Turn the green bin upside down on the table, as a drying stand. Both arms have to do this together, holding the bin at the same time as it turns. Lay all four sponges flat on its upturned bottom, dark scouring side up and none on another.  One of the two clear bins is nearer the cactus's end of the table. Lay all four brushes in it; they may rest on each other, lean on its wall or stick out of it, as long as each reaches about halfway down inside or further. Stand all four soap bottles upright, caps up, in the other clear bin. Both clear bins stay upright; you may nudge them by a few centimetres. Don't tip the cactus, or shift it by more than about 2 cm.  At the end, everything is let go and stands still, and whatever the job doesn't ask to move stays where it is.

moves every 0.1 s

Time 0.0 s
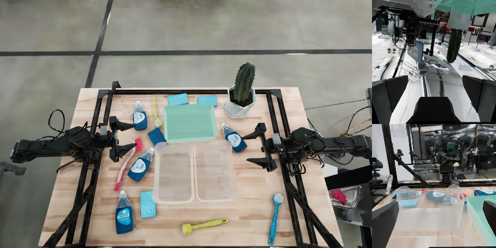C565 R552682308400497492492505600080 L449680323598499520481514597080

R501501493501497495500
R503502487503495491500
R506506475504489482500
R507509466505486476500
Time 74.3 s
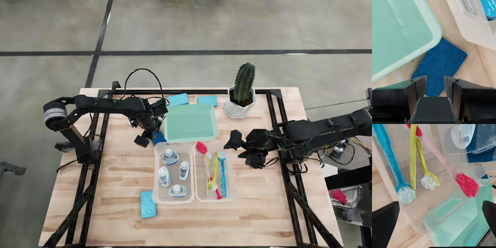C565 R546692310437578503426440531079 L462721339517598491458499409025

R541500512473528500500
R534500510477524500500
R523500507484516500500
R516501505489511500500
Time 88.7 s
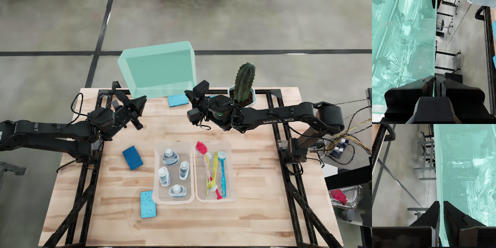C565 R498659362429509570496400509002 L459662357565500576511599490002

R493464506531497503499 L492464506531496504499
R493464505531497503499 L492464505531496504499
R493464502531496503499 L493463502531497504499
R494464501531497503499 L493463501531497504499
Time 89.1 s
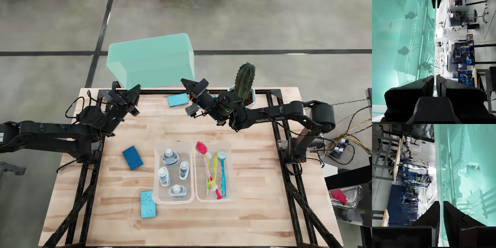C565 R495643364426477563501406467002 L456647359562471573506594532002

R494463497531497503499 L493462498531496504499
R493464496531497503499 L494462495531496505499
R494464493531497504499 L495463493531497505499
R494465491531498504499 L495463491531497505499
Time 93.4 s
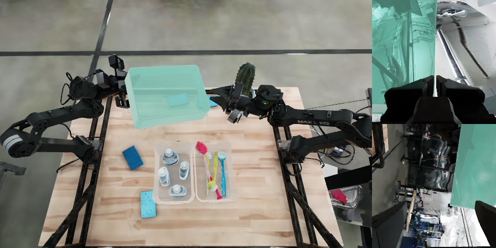C565 R523657353405499530498401488066 L461633358591459506481473594002

R549526463470499501512 L518565529500496518499
R548527464469499501510 L516567527496497518499
R547528464468498500505 L515567526493499517499
R545529465467498499500 L513566522490501517499
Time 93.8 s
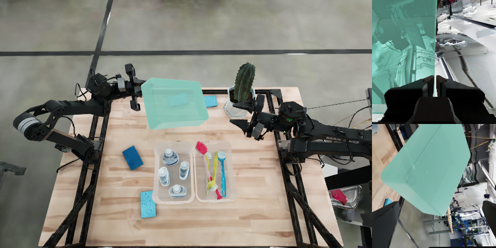C565 R543667338404511527498405531079 L468660368598483511485475596002

R543532467466498498500 L512565518488503516499
R536530473468499496500 L509557512486505514499
R529528478471500495500 L507551508485505512499
R519519486480501496500 L505540505488504508499
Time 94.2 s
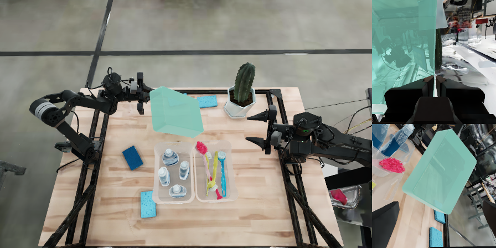C565 R557677327405524520495425566079 L471683373600503506494492600002

R512514491487501497500 L503534503492503505499
R505506497494501499500 L501522501496502503499
R502502499 L501514500
R500500500 L501507500
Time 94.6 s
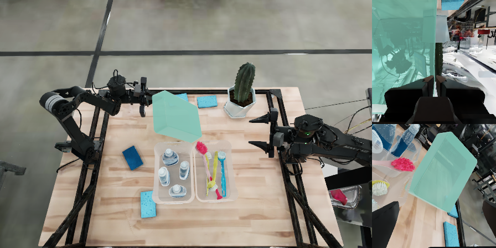C565 R559680326406527519495431572079 L471691373600507504496497600002

hold
hold
hold
hold
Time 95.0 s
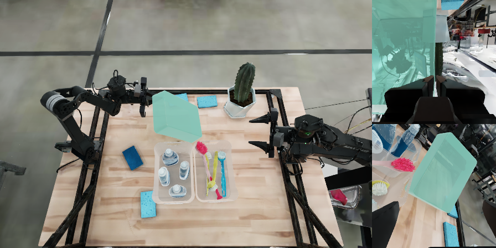C565 R559680326406527519495431572079 L472691373600507504496497600002

L500500499500500500514
L500500500500500500508
L500500500500500500506
hold
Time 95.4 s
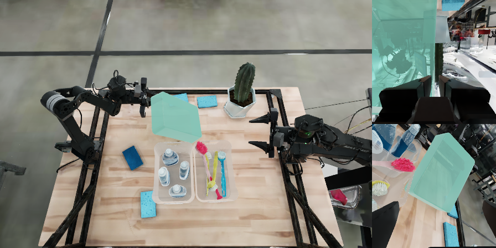C565 R559680325406527519495431572079 L472691373600507504496498600010

hold
hold
L496504500
L493508499
L487515498498499501500
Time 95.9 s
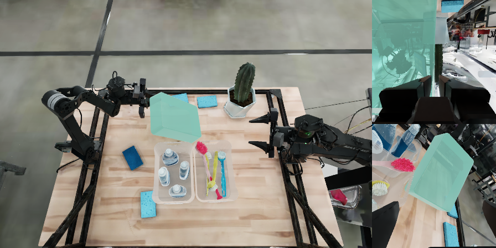C565 R559680326406527519495431572079 L470693373600507504496498600010

L482521498498498502500
L480524497498498503500
L480526497498499504500
L481527497498499505500
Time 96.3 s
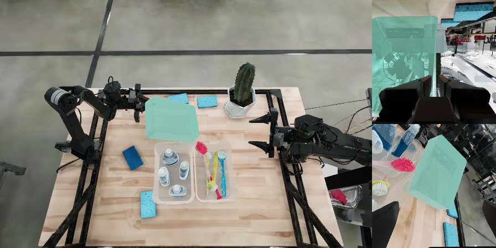C565 R559680325406527519495431572079 L462703372599512506493500600010

L482528497498498506500
L484529498498498507500
L485529498497498508500
L486529498497499509500
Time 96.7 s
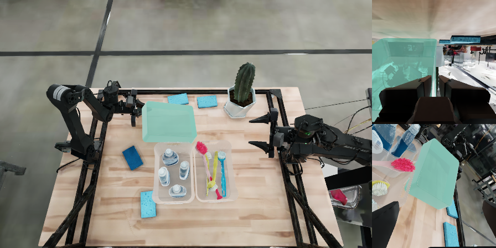C565 R559680325406527519495431572079 L455714371597522508491503600010

L486529498498499510500
L484527498498499510500
L483524498498498509500
L479519497498498507500
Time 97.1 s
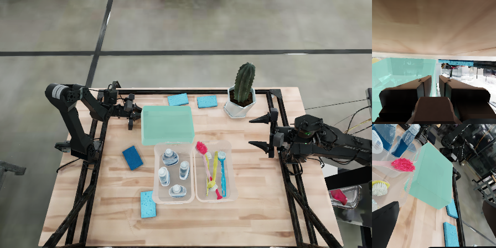C565 R559680325406527519495431572079 L449724370593535509489504599010

L477515497499499506500
L475508497499500504500
L475503497
L477500497
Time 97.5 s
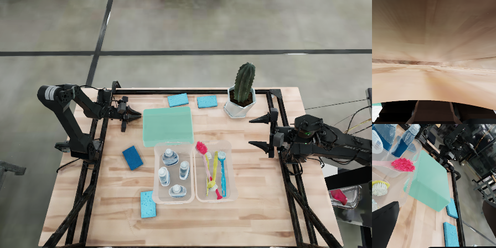C565 R559680325406527519495431572079 L439727369592539509488505599010

L480500498
L484500498
L487499498
L492499499
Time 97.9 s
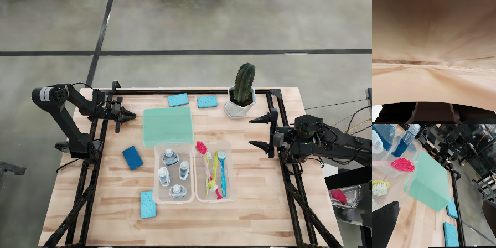C565 R559680325406527519495431572079 L433727368592539508489504599010

L495500499
L498500500
hold
hold
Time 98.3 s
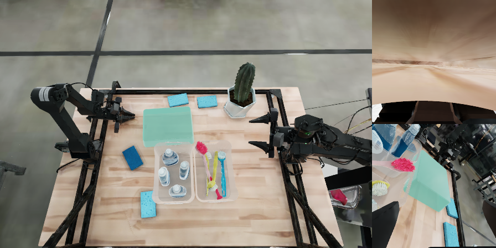C565 R559680325406527519495431572079 L432727368592539509489505599010

hold
L496492500499497500500
L493483500498495501500
L497476504485492503500
L504472508473490505500
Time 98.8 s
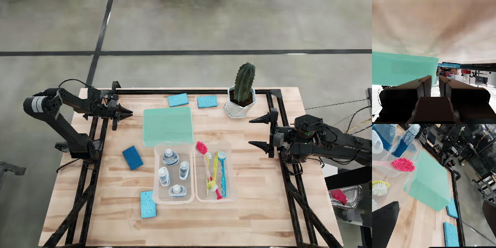C565 R559680325406527519495431572079 L431720369590543511481516597010

L514472513461487508500
L520473515455485510500
L527477518454483511500
L531481518455481512500
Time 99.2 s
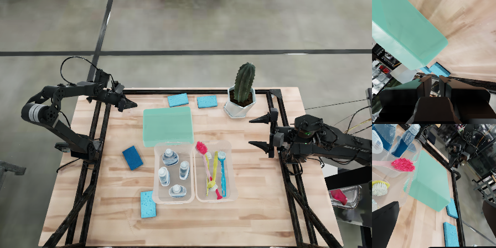C565 R559680325406527519495431572079 L440710376581558499457562565010

L536485519458479514500
L538487519459478516500
L540490519461476517508
L541492519464474517508
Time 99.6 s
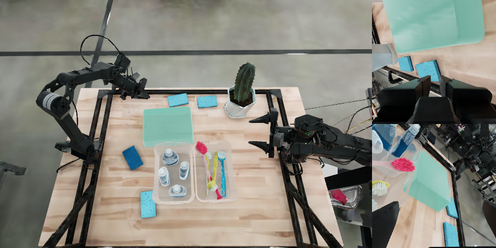C565 R559680325406527519495431572079 L455706384569571486429570507014

L542495519467470518510
L542496519468468519505
L541501518471466520505
L540504517474464521500
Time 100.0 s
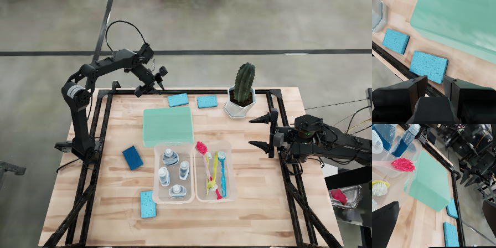C565 R559680325406527519495431572079 L472707391554582482424539448022

L535514515477461522500
L532520513480459522500
L524527509486464519500
L517529505491469516500
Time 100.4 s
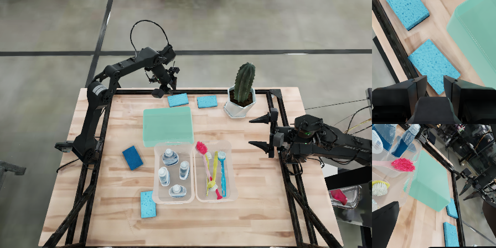C565 R559680325406527519495431572079 L483715394537592485456504410023

L509525502496481510500
L505520501498490505500
L501510501499497502500
L500504500
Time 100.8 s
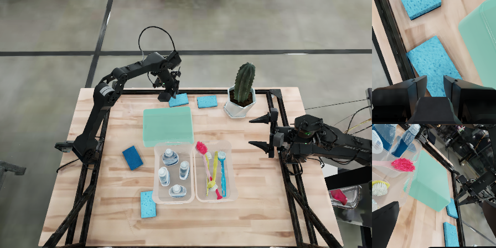C565 R559680325406527519495431572079 L485722394532594487467498405023

hold
hold
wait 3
L501505500
L502511500
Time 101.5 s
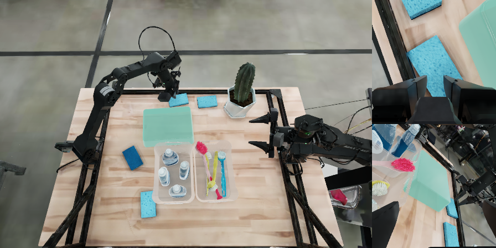C565 R559680325406527519495431572079 L485723395532594488468499405023

L502517499
L502519499
L495513498500501500500
L488507497500503500500
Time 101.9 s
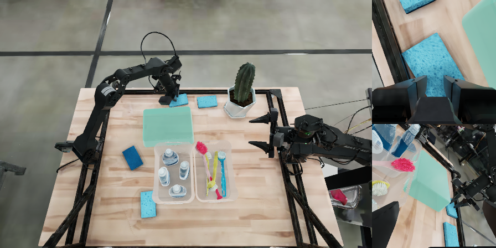C565 R559680325406527519495431572079 L484728394532594487467498406023

L477504495500506500500
L470502494500508500500
L466503492500509501500
L464502493500509501500
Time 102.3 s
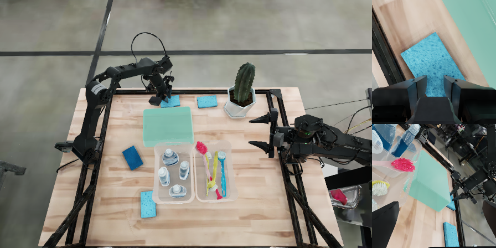C565 R559680325406527519495431572079 L472728392531594484457499410023

L464502492500509501500
L464502492500509500500
L465502492500509500500
L465502493500509500500
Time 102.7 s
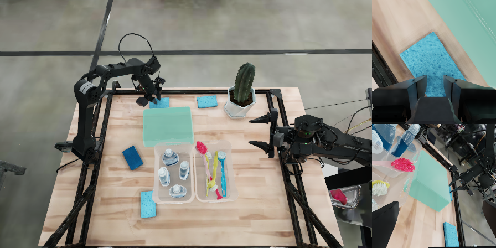C565 R559680325406527519495431572079 L459728389529594481446500416023

L469502494500508501500
L475502494500507501500
L483501495500505501500
L488501497500503500500
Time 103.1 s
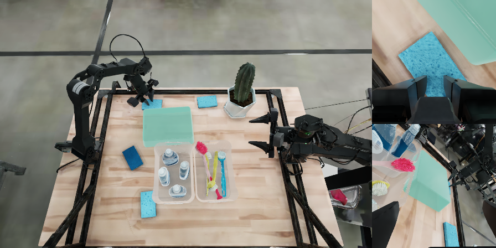C565 R559680325406527519495431572079 L450728388527594478439499420023

L493491499501500499500
L497480499503498497500
L494478501505489493540
L491481501505480489540
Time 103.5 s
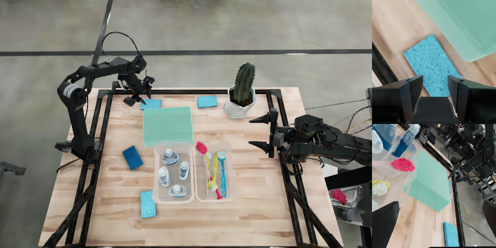C565 R559680325406527519495431572079 L447722388534593486447507416045

L487494500499471493540
L485505497491467498525
L489509495490474502513
L492508496493483504500
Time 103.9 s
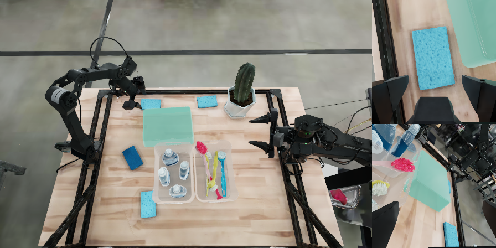C565 R559680325406527519495431572079 L442723386540591494484500401079

L497503498497493502500
hold
hold
hold
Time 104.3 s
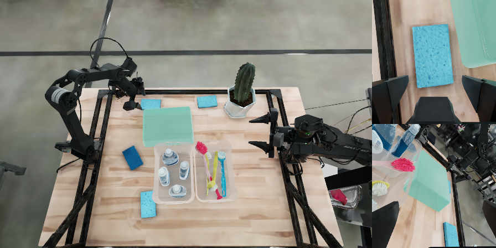C565 R559680325406527519495431572079 L442723386539592494488498401079

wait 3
L503503501500495500500
L505506502500490500500
L505513501500490501500
L504518501500493501500
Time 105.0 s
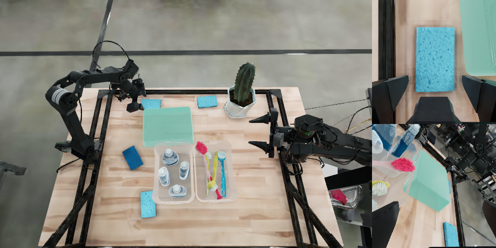C565 R559680325406527519495431572079 L443727386539592498498499400079

L503515501
L501510501
L500505500500499500467
L500503500500500500467
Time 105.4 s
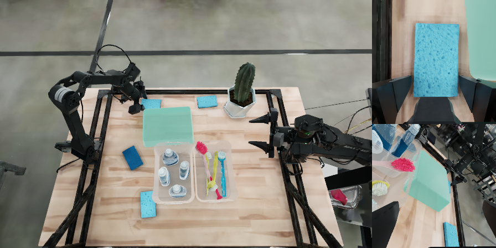C565 R559680325406527519495431572079 L444730386539592499500499400061

L500501500500500500478
L500500500500500500493
L500500500500500500493
L500500500500500500493
R492503504494502500500 L499489500501500499490
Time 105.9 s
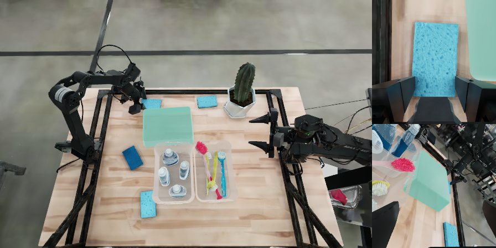C565 R558680326406528520495432573079 L444730386539592499500499400054

R483504507488504499500 L499478500502501498490
R467509513478508500500 L503463500516509491490
R456512517471511501500 L508453499529517485490
R448513521468512504500 L514453495538524483490
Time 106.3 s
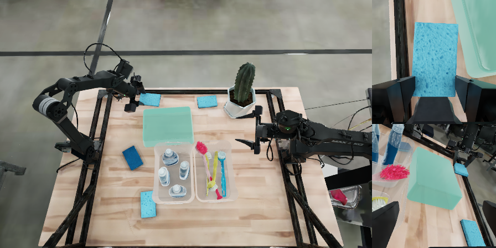C565 R545684331409534522506458590079 L446715386553584515486526404054

R444514522467511506500 L517457491540528484490
R442515522468509509500 L520464483541530487490
R442513522469508512500 L522466478542531489490
R441512521471505515500 L524472473543532492490
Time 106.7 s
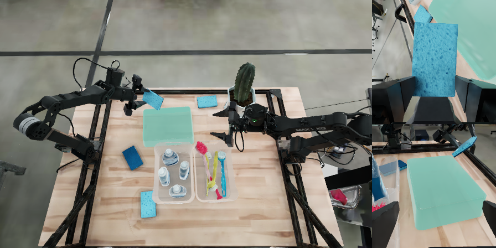C565 R522691340407532519521502598079 L454701380576558528462575446054

R441512520471503517500 L524475470543532493490
R446510517474500516500 L525479468543530494490
R451509515478498515500 L527480467544529493490
R460506510486497511500 L529482467545528492490
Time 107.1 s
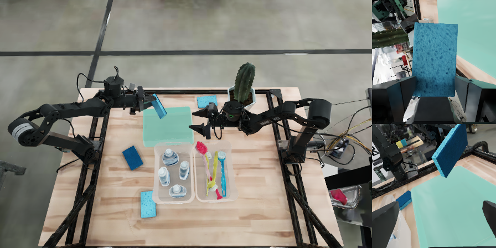C565 R501696346402518512518539590079 L465692368592535519462591516054

R466504506491497507500 L530483468545527490490
R476502503495498503500 L533488471545525488490
R484501501 L536490473545523485490
R492500501 L537493480539518485490
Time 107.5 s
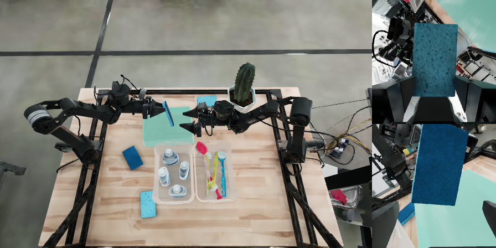C565 R492697347401514509515545588079 L479687357599511500493566575053

R497500500 L537496485532515485490
L529498491519510490490
R501500500 L521498494509506495490
R501500500500499500467 L511499498503503499490
